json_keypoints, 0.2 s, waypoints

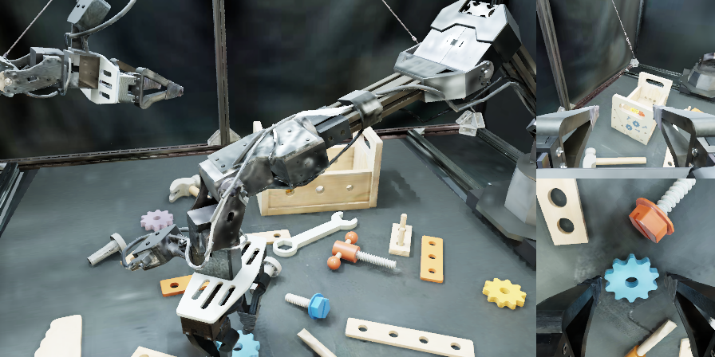R -148 56 13, 0 -1 -100, 84 -55 1, 61. L 168 112 235, 41 -89 -22, -90 -43 8, 61. Camera -589 108 469, 87 -18 -47, -20 -98 0
{"right": {"points": [-147.7, 57.9, 132.5, -181.8, 78.4, 12.3, -114.1, 33.8, 12.8]}, "left": {"points": [118.9, 218.3, 262.0, 131.1, 94.4, 238.9, 204.0, 129.4, 232.1]}}

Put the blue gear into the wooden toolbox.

{"right": {"points": [-147.8, 58.1, 132.6, -182.0, 78.6, 12.3, -114.2, 33.9, 12.8]}, "left": {"points": [119.0, 218.4, 262.0, 131.1, 94.4, 238.8, 204.1, 129.4, 232.1]}}
